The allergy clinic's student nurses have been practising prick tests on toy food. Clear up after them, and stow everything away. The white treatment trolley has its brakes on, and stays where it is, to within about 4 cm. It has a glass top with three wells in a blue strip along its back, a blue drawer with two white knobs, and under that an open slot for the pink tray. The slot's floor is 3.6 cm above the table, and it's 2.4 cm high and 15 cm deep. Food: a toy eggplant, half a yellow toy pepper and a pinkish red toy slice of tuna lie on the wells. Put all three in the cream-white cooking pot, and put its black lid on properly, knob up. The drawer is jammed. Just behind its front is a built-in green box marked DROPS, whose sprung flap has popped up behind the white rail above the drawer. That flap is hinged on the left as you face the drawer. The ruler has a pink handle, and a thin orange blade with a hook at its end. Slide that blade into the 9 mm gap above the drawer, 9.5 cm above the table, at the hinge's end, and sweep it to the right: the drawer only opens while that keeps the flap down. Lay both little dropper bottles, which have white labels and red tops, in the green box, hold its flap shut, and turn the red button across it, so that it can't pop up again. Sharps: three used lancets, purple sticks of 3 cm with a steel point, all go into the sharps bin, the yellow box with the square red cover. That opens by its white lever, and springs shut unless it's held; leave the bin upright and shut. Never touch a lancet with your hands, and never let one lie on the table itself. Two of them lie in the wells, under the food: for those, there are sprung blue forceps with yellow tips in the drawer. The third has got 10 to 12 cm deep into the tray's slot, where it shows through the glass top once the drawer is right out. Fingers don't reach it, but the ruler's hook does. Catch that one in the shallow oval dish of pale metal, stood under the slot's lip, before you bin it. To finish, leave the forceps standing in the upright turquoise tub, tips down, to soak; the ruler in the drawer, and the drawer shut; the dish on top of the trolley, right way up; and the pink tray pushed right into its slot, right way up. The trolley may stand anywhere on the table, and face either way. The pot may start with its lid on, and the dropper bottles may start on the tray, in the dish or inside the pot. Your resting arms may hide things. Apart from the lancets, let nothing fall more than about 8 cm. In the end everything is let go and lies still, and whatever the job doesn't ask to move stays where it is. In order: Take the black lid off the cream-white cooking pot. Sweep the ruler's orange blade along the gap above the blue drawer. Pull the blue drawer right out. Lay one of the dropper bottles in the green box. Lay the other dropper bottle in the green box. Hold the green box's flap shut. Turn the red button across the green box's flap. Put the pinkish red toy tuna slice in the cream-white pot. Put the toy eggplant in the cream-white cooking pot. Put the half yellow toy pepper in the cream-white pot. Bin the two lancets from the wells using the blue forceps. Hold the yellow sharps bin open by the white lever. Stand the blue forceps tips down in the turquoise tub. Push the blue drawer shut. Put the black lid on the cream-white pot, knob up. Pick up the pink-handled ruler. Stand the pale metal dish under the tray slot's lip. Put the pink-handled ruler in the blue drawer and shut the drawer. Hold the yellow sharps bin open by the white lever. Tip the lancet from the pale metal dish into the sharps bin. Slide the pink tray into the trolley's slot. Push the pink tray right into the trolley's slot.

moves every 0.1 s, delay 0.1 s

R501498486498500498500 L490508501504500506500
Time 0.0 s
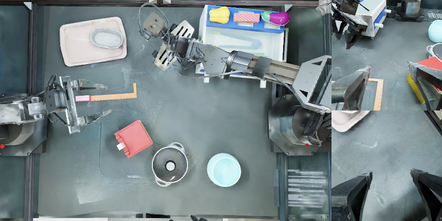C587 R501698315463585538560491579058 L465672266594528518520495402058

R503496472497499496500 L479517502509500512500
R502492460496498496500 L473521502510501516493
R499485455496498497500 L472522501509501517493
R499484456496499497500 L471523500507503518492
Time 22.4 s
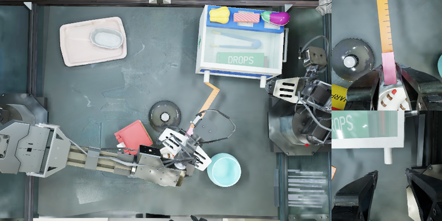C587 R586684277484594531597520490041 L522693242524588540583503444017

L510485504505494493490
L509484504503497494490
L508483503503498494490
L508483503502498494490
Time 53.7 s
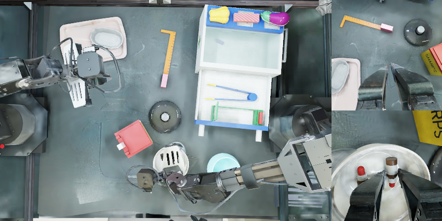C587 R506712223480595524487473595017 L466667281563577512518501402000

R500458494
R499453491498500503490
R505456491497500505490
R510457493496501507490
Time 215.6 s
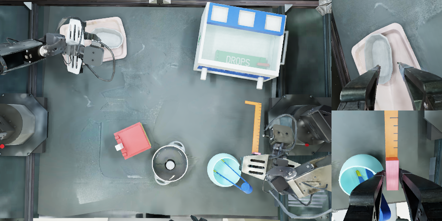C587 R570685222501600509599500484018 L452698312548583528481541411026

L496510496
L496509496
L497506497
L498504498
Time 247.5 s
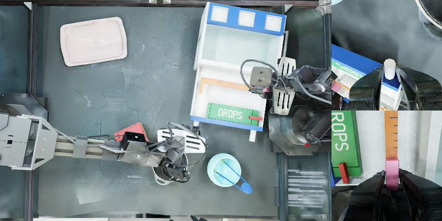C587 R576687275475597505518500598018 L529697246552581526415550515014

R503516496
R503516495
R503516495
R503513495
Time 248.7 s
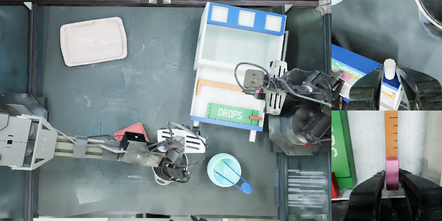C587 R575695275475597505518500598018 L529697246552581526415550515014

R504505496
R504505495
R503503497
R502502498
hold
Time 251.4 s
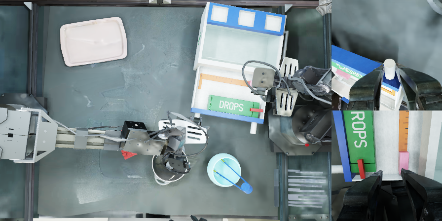C587 R576683274475597504516500599027 L530697253552582525415550516014

R500500501500500500500 L510504548
R501503500499500499500 L510505549
R501503499 L510505549
R501503500 L510505550
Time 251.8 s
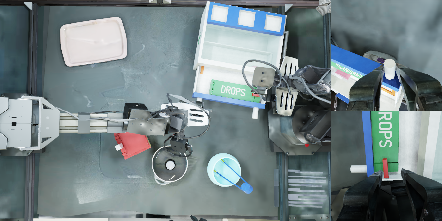C587 R576682274475597504517500599027 L533697267552582524415550516013

R501502500 L510505547
R501502499 L509504542
R500502499 L507505536
R500502499 L506505526
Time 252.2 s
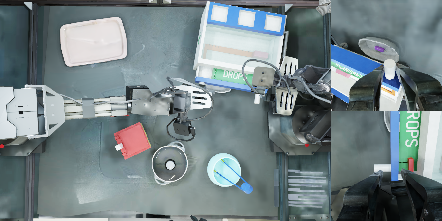C587 R576683274475597504517500599027 L534697277552582525415550516013

R500502499 L505503522
L505503523
L505503523
L505502522
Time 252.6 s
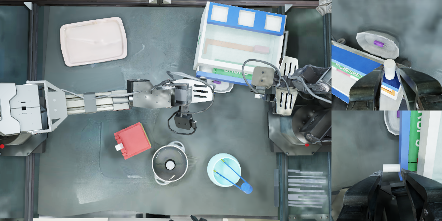C587 R576683274475597504517500599027 L535697282552582525415549516013

L504501521
L504501521
L505499523
L505500522
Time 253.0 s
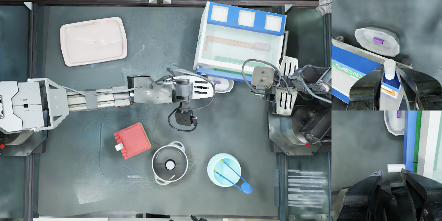C587 R576683274475597504517500599027 L535697284552582524414549516013

L504500519
L503500516
L503500515
L504500515
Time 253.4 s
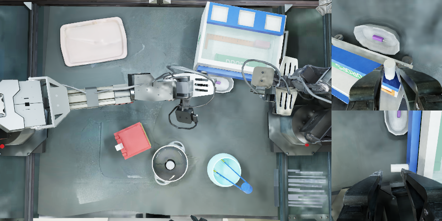C587 R576683274475597504517500599027 L536697286552582524414549516013

L503500512
L501501507
L501499502
L501500502
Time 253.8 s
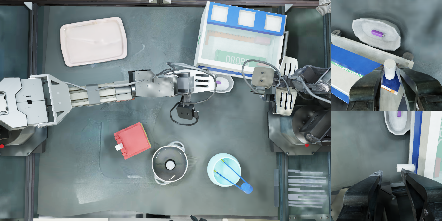C587 R576683274476597504517500599027 L536697288552582525414550515013

L501501502
L501500502
L501500502
L501500502
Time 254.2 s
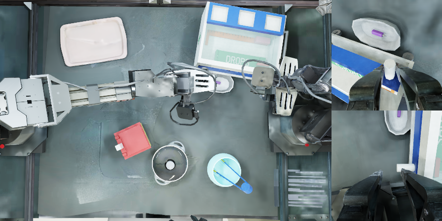C587 R576683274476597504517500599027 L536697288552582525414550515013

L501500502
L501500502
L501500502
L501500502
L501500502
L501500502500500499522
L501500502500500499522
L500501501500500500517
L498504494
L499504494
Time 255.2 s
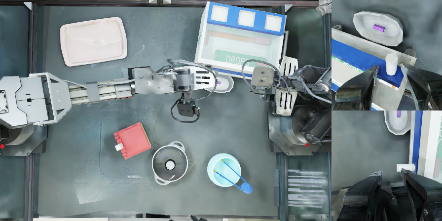C587 R576683274476597504517500599027 L537696290553581526415551514034

L499504494
L499503495
L499503495
L500503495
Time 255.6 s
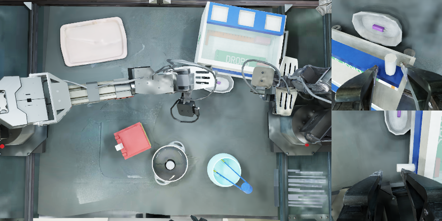C587 R576683274476597504517500599027 L536696290552581526415551514034

L500502497
L500501497
L493489493
L485476490
L487475492
L482471491501500497500
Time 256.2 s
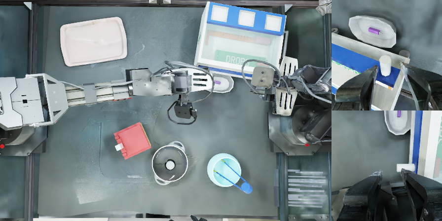C587 R576683274476597504517500599027 L534695289551582526414549514034

L472476491
R488507501504500494500 L466475489
R475514501508501488500 L463477489
R465517500511499484494 L462480488
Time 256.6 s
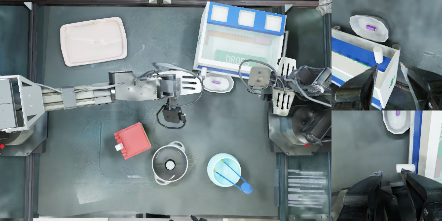C587 R573686274484598507519496598027 L523688285552581526414549515034

R463518502512499484494 L461481489
R464518504512500484494 L461482488
R463517504512500484500 L461483489
R463517504513500484500 L461484488
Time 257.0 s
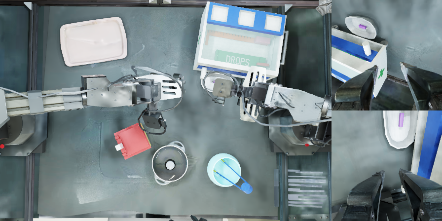C587 R561694273506598519517481597020 L509682281552581526415550515034

R464517504513501484500 L460486489
R464517503512501484500 L461486489
R464516503512501484500 L461488489
R476508503508501490500 L460489489
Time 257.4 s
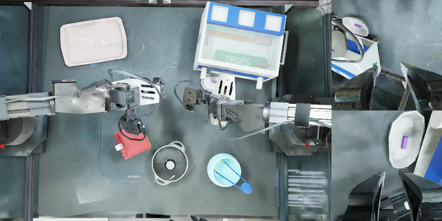C587 R550702273528591531511465593020 L496677277553580526415551515034

R488500503504501497500 L460490489
R495494505 L459491489
R497493504 L460491489
R497493504502501502500 L460492489
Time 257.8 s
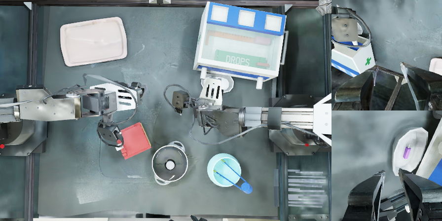C587 R547704273532589533509462592020 L485672274554580527416551515034

R497493504502501502500 L460493489
R499495503 L475501478499506507490
R501496502 L491508467500511513490
R501497502 L499512459500515516484
